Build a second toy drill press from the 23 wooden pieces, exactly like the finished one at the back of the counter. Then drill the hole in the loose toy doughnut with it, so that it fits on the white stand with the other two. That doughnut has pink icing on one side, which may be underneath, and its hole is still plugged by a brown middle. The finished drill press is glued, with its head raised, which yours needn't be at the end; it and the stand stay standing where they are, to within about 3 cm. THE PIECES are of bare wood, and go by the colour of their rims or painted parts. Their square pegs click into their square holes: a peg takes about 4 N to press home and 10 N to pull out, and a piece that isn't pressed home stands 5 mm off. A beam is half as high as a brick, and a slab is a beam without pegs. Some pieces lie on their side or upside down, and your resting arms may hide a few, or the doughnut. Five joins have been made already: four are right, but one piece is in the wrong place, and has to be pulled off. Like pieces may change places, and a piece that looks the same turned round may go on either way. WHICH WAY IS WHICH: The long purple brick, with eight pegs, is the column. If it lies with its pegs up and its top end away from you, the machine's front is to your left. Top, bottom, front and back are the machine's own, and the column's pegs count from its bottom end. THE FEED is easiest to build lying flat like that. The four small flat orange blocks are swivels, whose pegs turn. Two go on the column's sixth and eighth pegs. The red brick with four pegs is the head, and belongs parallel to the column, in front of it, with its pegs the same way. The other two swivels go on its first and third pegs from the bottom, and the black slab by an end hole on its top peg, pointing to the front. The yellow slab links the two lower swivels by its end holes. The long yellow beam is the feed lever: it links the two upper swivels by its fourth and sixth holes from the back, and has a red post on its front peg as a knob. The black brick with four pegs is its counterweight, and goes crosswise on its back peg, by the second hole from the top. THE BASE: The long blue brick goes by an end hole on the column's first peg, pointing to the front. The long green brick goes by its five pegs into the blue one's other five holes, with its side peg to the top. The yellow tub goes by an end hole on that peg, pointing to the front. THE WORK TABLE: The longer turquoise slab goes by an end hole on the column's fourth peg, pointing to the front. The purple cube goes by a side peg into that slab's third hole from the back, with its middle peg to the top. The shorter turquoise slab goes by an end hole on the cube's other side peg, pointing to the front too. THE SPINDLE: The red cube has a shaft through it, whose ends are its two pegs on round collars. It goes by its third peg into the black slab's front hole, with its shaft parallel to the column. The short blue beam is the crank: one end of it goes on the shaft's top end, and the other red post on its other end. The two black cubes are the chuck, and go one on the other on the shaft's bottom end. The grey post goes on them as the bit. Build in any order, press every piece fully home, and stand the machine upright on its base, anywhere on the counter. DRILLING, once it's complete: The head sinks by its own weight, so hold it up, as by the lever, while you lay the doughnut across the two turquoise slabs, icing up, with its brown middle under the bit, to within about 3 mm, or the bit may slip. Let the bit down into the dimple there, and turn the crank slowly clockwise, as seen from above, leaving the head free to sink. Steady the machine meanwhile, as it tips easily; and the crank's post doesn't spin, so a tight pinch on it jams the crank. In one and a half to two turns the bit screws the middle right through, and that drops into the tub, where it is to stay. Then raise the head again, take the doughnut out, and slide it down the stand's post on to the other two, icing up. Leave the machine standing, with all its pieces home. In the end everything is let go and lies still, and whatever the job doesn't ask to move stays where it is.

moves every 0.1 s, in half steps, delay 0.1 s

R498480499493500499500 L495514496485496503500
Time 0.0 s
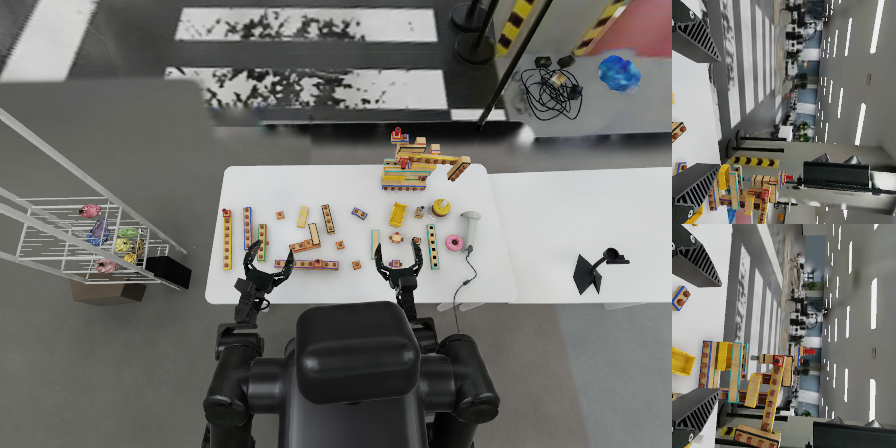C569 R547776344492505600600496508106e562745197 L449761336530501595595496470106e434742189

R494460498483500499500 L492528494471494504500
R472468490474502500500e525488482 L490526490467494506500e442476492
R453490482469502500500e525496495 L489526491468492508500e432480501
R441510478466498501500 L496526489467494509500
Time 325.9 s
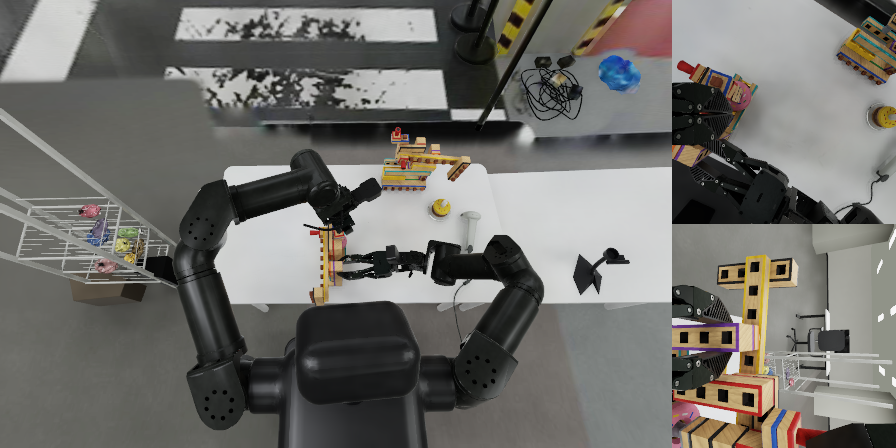C569 R497780314403525497497501600031e607702292 L505751339519598511550500413000e431660302

L488500496
L485500496
L485500496
L491500498
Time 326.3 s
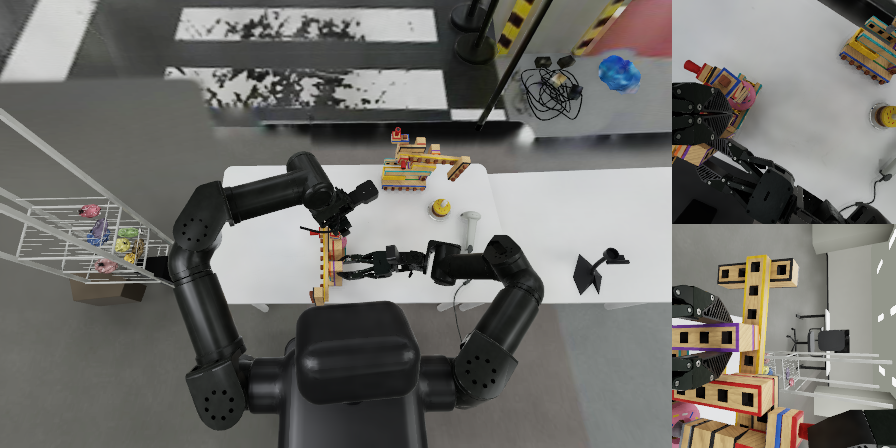C569 R497780314403525497497501600031e607702292 L502751338519598511550500413000e429660301

L496500502
L497500503
L497500503
L497500503
L497500503
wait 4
L487500500
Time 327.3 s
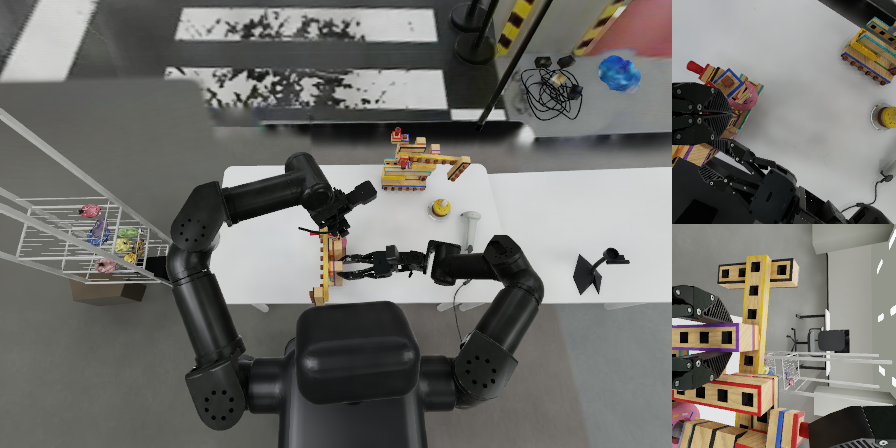C569 R497780314403525497497501600031e607702292 L502751338519598511550501413000e427660301

L477500499
L472500500
L472502500
L469502503
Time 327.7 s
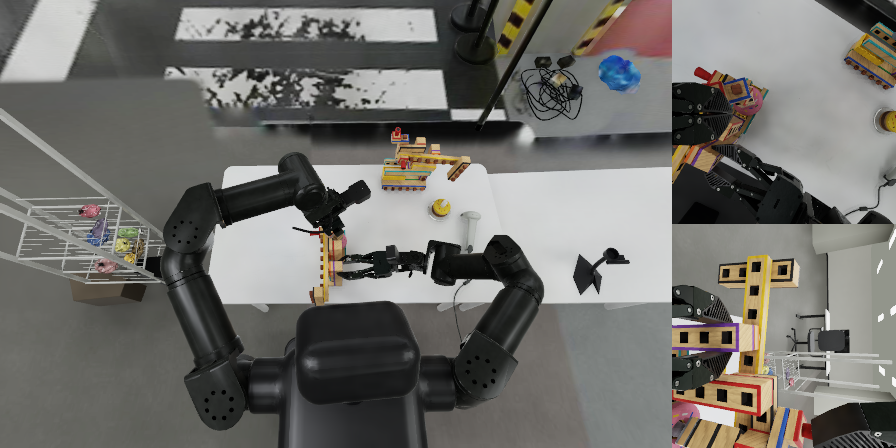C569 R497780314403525497497501600031e607702292 L497751339518598512550501414000e424660300

L469500503
L471500504
L471500504
L475502508
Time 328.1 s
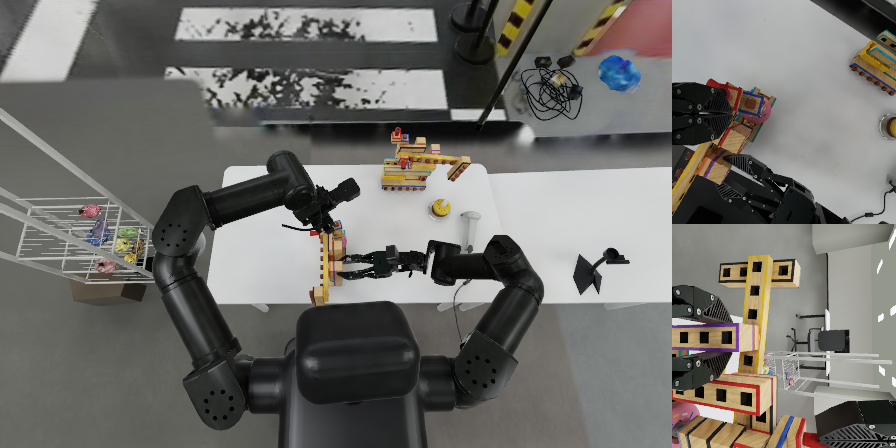C569 R497780314403525497497501600031e607702292 L490751340518598512550501414000e419661298

L481502510
L489500517
L492500522
L498500524e513490503
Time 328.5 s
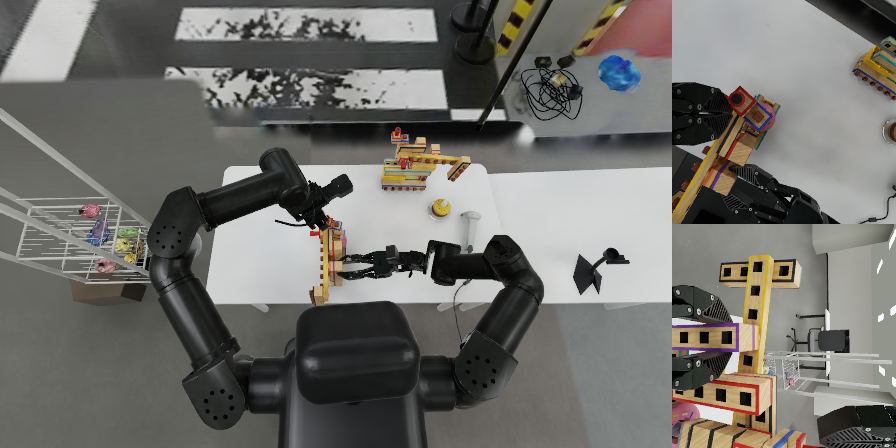C569 R497780314403525497497501600031e607702292 L486752344518598512550501413000e418661298

L504502524e517488504
L504500527
L507502526
L512502523
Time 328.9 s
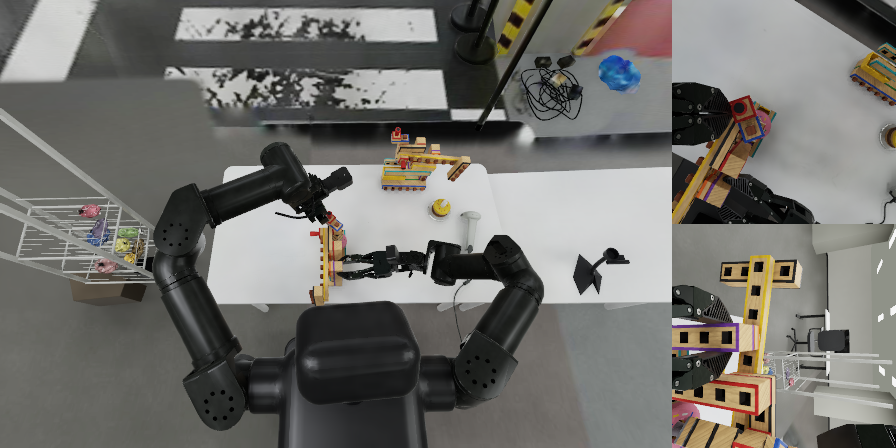C569 R497780314403525497497501600031e607702292 L486752349519598512550501413000e421660299

L513502519
L516504515
L519504515
L518504512
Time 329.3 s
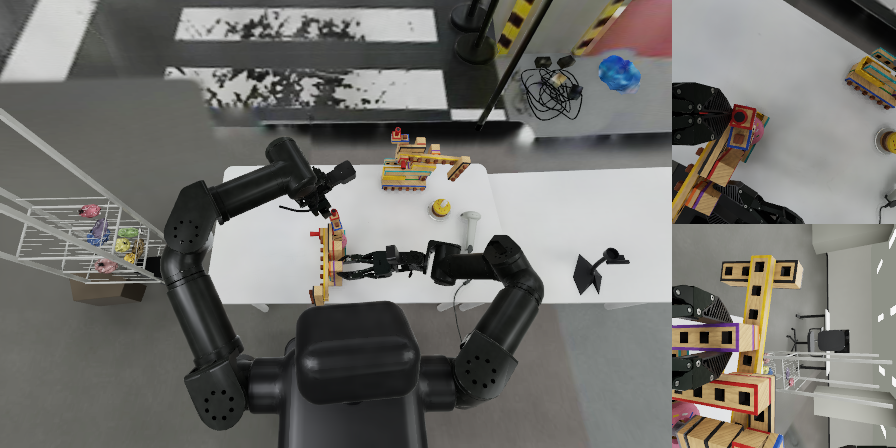C569 R497780314403525497497501600031e607702292 L489752354519598512550501413000e425660300

L520504511
L522504508
L523504506
L527504504
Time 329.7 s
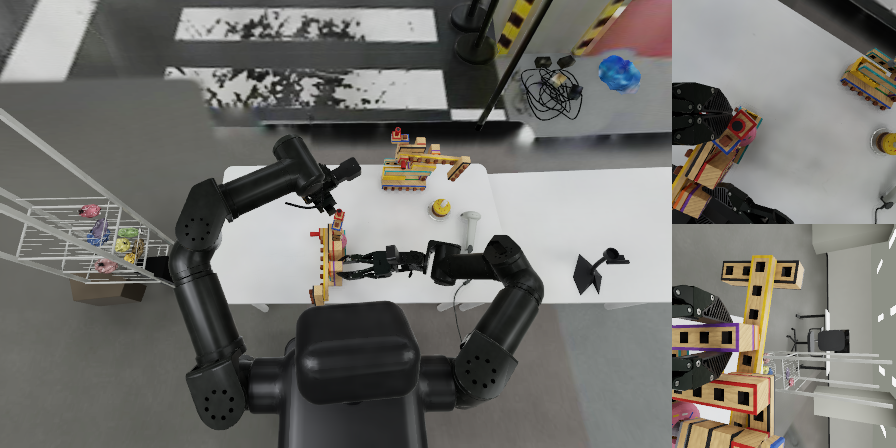C569 R497780314403525497497501600031e607702292 L492752356518598512550501413000e429660302

L532502502
L538502500
L538502500
L537502496
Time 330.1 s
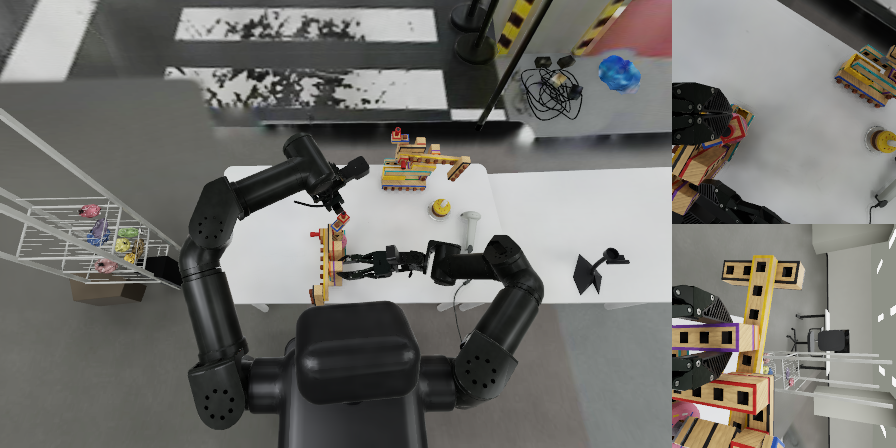C569 R497780314403525497497501600031e607702292 L498752357518598512550501413000e435661303

L533502494
L527502489
L523502485
L519502480
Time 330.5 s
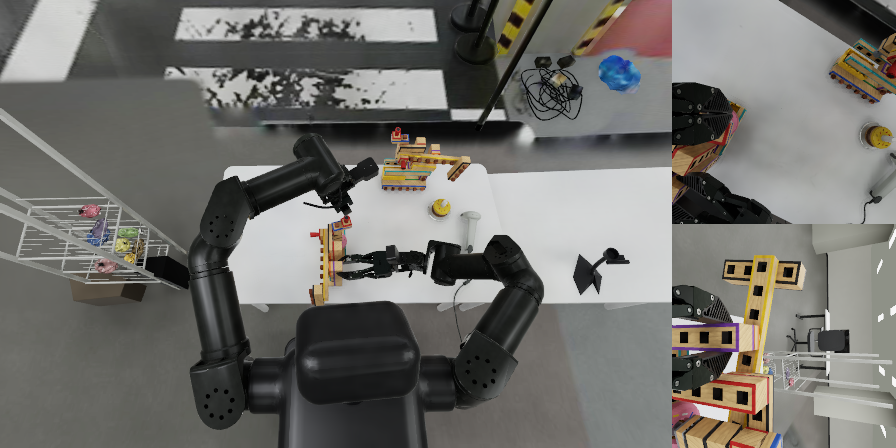C569 R497780314403525497497501600031e607702292 L504753356518598512550501414000e439661304

L519502474
L512502469
L508502468
L502502468
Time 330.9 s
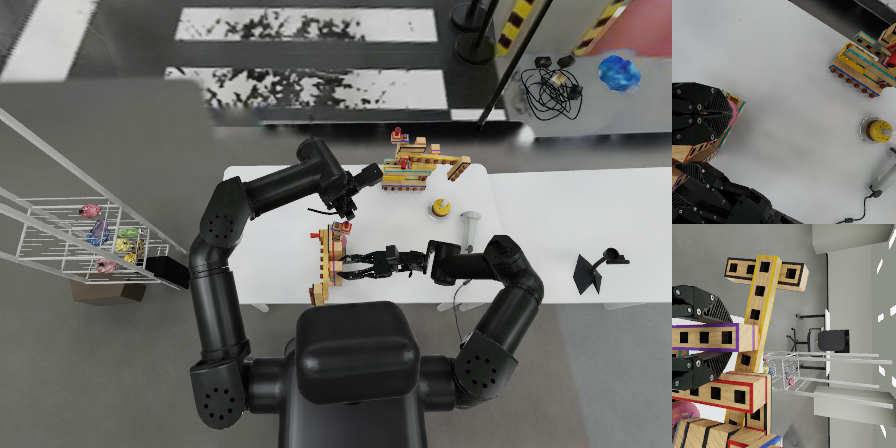C569 R497780314403525497497501600031e607702292 L506753352518598512550501414000e439661304

L501502467
L498502465
L495502465
L494500469
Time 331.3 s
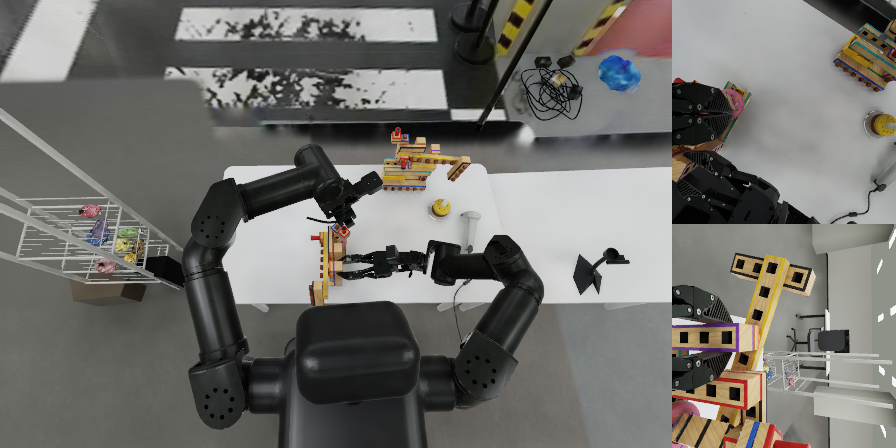C569 R497780314403525497497501600031e607702292 L506753345518598512550501414000e435661303

L493500471
L491500477
L488500480
L485502483
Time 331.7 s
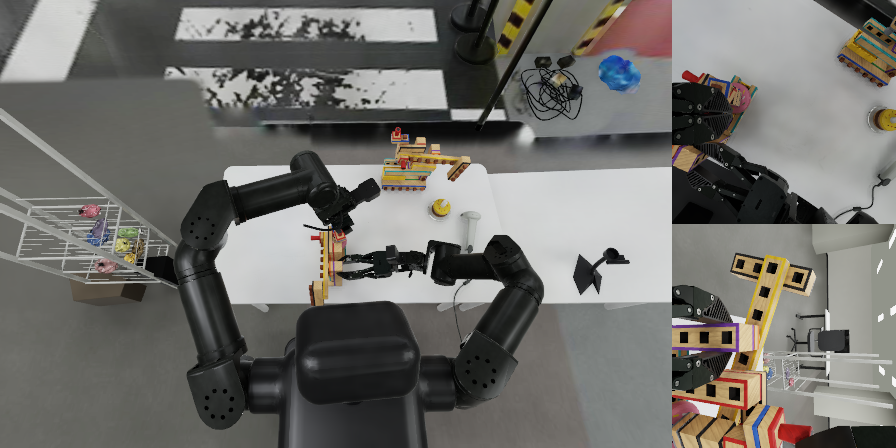C569 R497780314403525497497501600031e607702292 L504753341519598512550501413000e431661302

L484502485
L479502488
L476502491
L475502495
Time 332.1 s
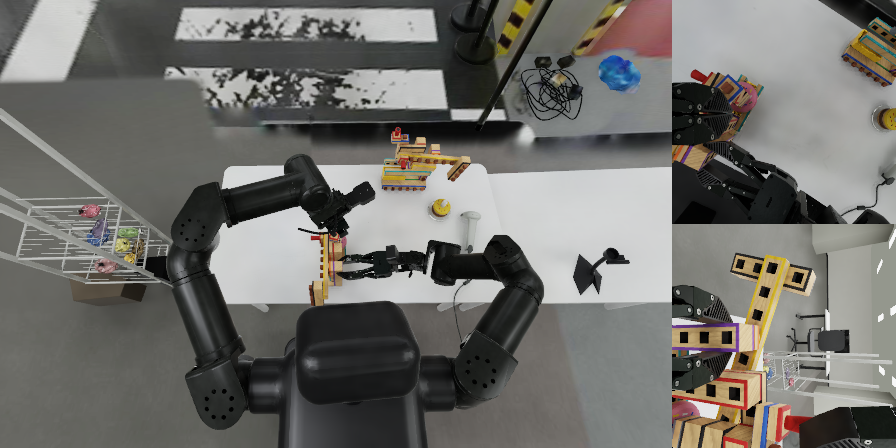C569 R497780314403525497497501600031e607702292 L500753338519597512550501414000e427661301

L476502498
L480502499
L486502499
L486502499
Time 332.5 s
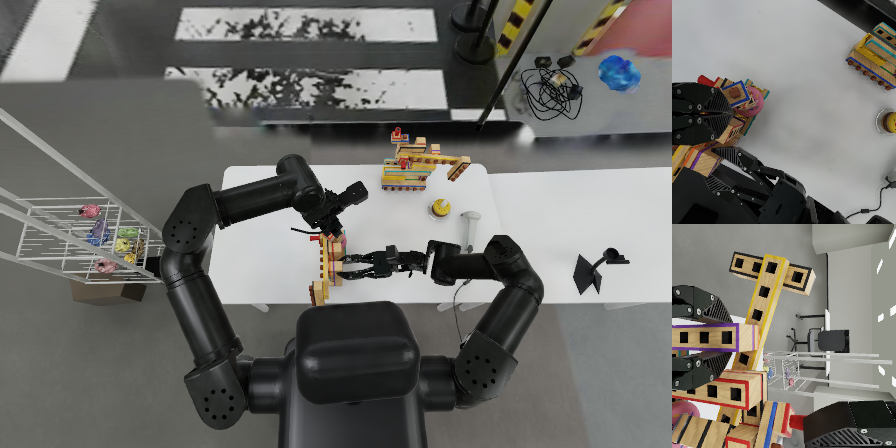C569 R497780314403525497497501600031e607702292 L496754339519597512550501414000e423661300

L484502500
L484502500
L487502497
L493502497
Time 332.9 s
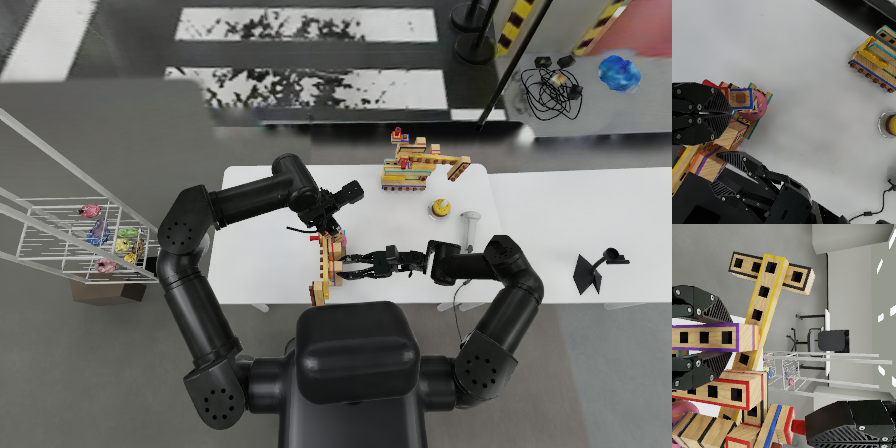C569 R497780314403525497497501600031e607702292 L493754340519597512550501414000e421662299

hold
hold
hold
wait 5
L495476496501500498500
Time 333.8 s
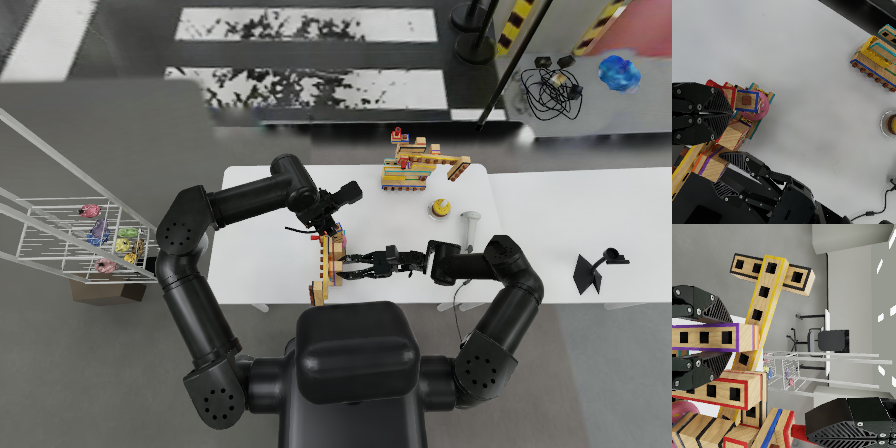C569 R497780314403525497497501600031e607702292 L493754339519598512550501413000e420662299

L491454492501500496500
L473464483509500486500
L454490468513500477500
L457504465510502482500
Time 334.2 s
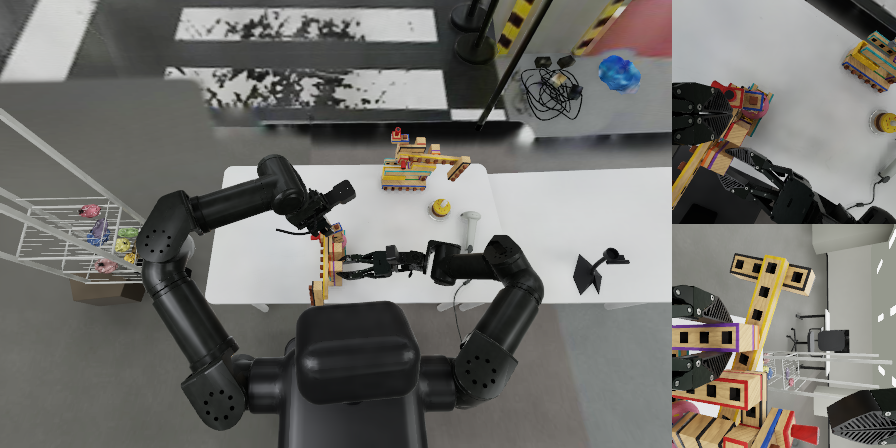C569 R497780314403525497497501600031e607702292 L488748337525596515550501413000e411661294

L463514460508502481500
L460520460512502476500
L457526457508500481500
L464526455509502479500
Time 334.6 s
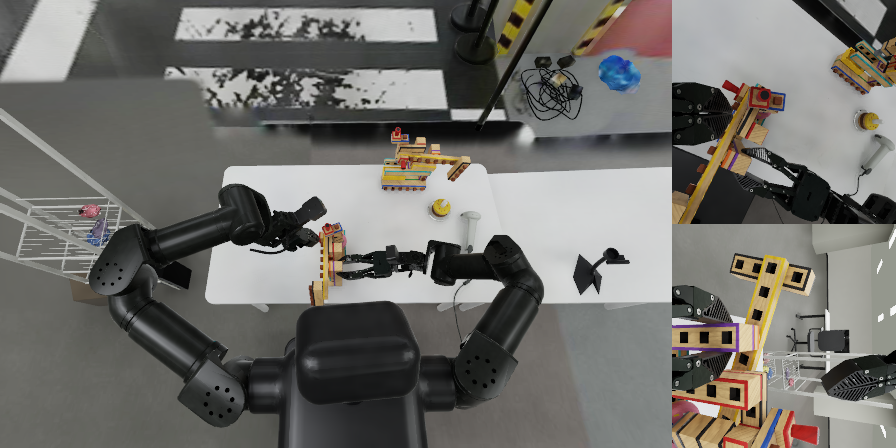C569 R497780314403525497497501600031e607702292 L479751330539589523550501413000e390671278

L457528457512502476500
L457530457508500481500
L461534456506500479500
L459534456509500476500
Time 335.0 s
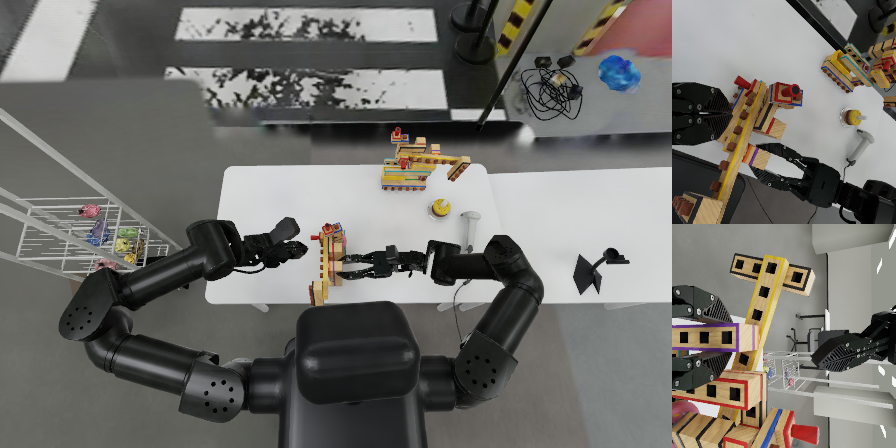C569 R497780314403525497497501600031e607702292 L471756324552580530548501412000e377680255

L459538456506498479500
L465544461506500479500
L462552467509500476500
L463554470504498480500
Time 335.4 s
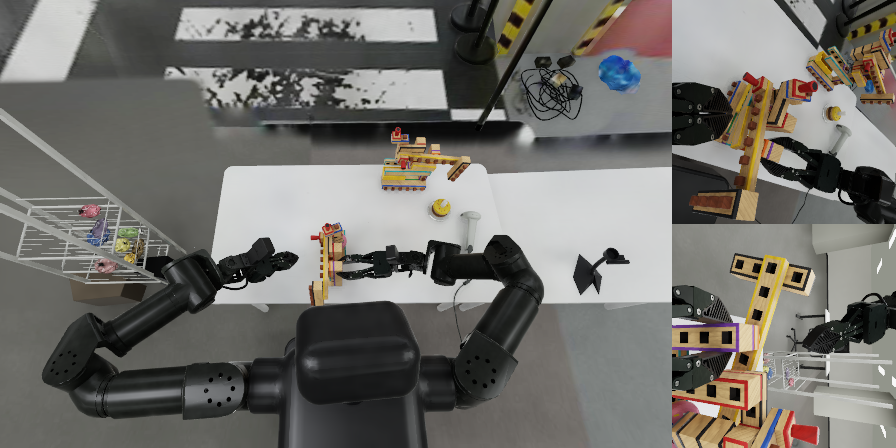C569 R497780314403525497497501600031e607702292 L463762318564567536547502412000e372685234

L478562490504498480500
L489568514509500476500
L490568512507500482500
L502560523505500484500
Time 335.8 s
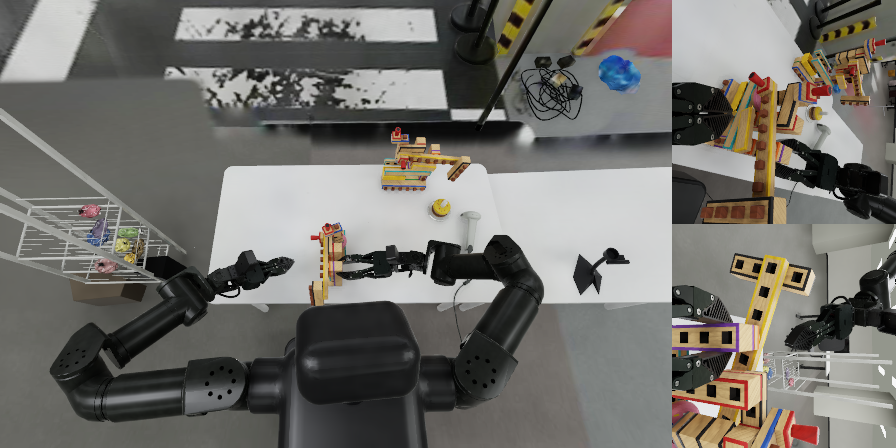C569 R497780314403525497497501600031e607702292 L459772318574554540547501412000e373688233

L520550539509500479500
L518548535507500482500
L519550534507500482500e527558571
L526546544511500480500e540576571
